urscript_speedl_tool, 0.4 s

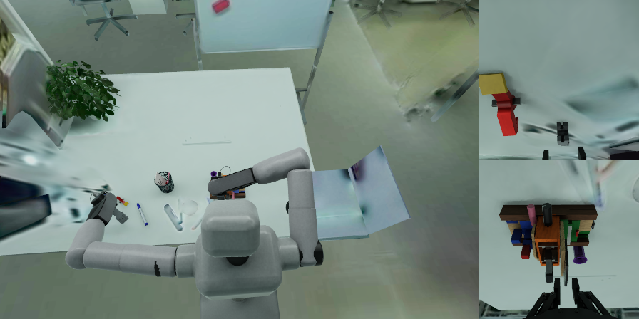R -92 1175 573, -4 87 50, -100 -2 -4, 15. L -737 1288 549, -55 71 43, -62 0 -79, 42. Camera 1345, 0 86 52, 100 0 0

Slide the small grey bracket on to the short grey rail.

speedl(in_tool([0.000, 0.000, 0.000, 0.00, 0.00, 0.00]), a=5) # right
rq_move(197) # right
speedl(in_tool([0.012, 0.000, 0.043, 0.00, 0.00, 0.00]), a=5) # left
rq_move(107) # left
